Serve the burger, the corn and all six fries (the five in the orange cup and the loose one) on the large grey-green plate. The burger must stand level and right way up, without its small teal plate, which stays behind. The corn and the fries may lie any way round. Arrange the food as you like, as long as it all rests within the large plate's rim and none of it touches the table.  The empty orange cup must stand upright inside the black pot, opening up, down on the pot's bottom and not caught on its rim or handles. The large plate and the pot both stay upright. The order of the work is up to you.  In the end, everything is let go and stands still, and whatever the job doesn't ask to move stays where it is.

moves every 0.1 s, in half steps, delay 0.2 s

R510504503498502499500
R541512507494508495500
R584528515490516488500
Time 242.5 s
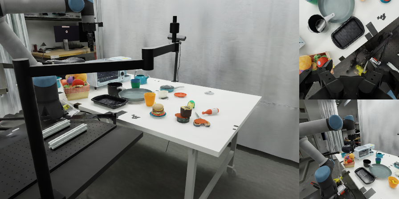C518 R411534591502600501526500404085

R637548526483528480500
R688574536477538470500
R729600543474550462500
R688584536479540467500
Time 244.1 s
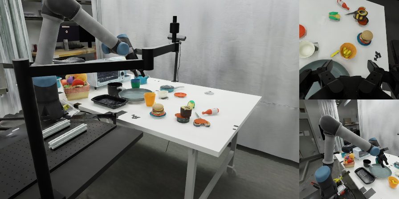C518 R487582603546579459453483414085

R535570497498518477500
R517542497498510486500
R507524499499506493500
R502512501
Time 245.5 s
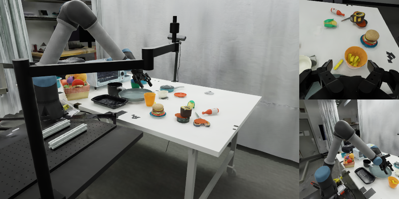C518 R494595603552570452441490420085

R524526501499498502460
R529530501
R531532496502500501460
R532532489502500501462
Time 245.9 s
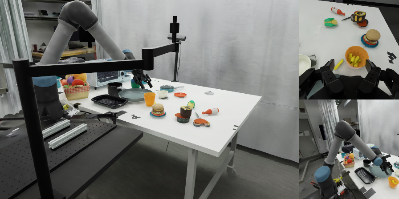C518 R496597603552570452441489420062

R533532483502500501476
R533532479500500500480
R534532477501500498485
R534532477501500498495
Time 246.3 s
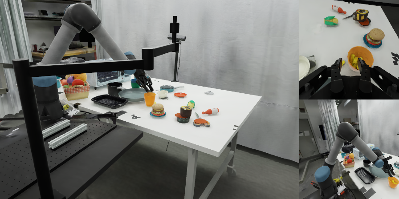C518 R499601602552571452442489420029

R531530478
R524522483
R517514488
R513508493500502500475
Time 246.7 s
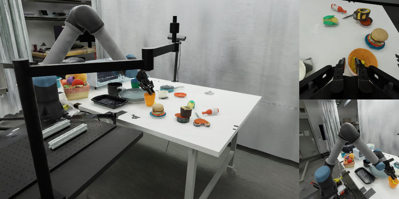C518 R503605600553570452442489420024

R509504496500502500476
R505502498500502500476
hold
R500498500500500500485
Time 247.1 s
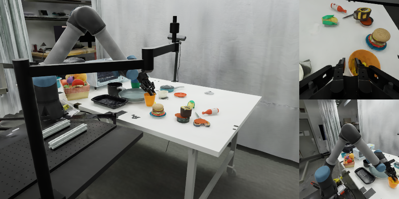C518 R504606599552570452441489420012

R498498499500500500492
R498500499500500500492
R498500499500500500492
hold
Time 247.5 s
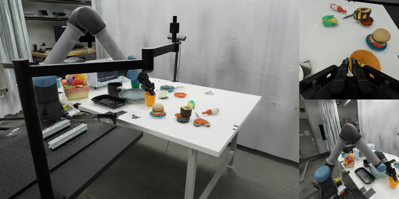C518 R504606599552570452441489420008

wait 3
R496470503501500503492
R495442506503500504492
R481424529514502516492
R469414549524504528492
R460414567535506538492
R454416580540508545492
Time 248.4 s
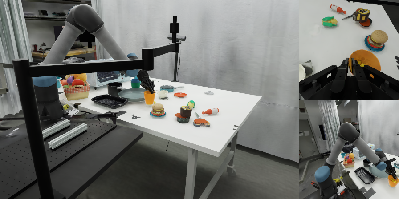C518 R503600600549574454441489420008

R456426574538508541492
R460436567533508537492
R472452547522506527492
R485468530516504517492
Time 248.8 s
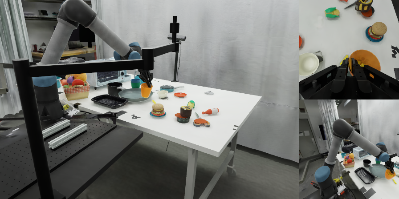C518 R497592609534587465441491420008

R493478519509502509492
R499486511505500503492
R502490505
R504490504
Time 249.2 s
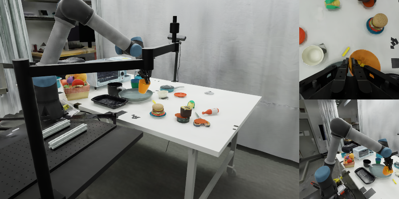C518 R495588612526592470440491420008

R504492502
R504494502
R504496502
hold
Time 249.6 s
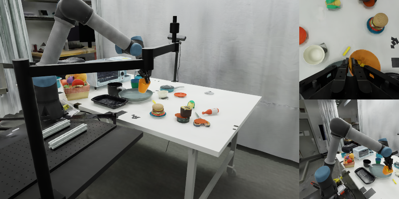C518 R495588613527592471440492420008

hold
hold
hold
hold
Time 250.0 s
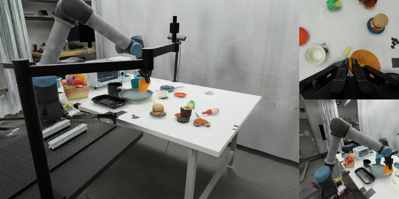C518 R495587613527592471440492420008

R491508509505502507492
R486512520511502514492
R486512520513502515492
R480516526514504521492
R479518530518504522492
R476520535519504525492
R476520535519504525492
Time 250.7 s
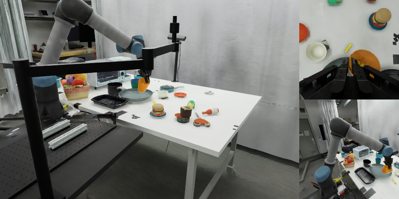C518 R493588616520595477440493420008

R473522536521504526492
R472522538520506528492
R471524539521506529492
R473522536520506528492
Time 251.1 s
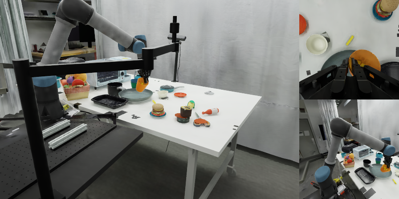C518 R491590620511598484439494421008

R472522538521506529492
R472522538521506529492
R471522539521504529492
R475522537521504526492
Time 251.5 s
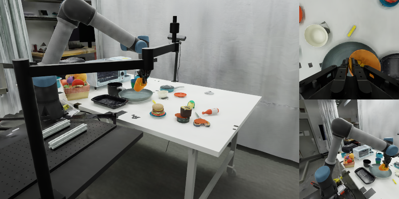C518 R488592625500600493438494422008

R475522537523504530492
R475524537526504533492
R476524535526504533492
R479528530530504538492
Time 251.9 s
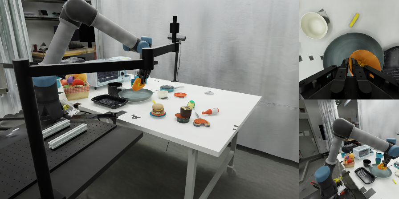C518 R485594629488599502438494422008

R481530524536504540492
R487534516540502545492
R491536509544502546492
R496536504547502550492
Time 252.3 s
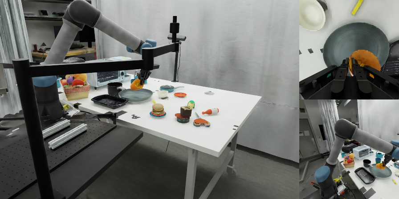C518 R483597633474595515438495422008

R499536502547502550492
R501534498547502550492
R502532496546502547492
R503530495544500546492
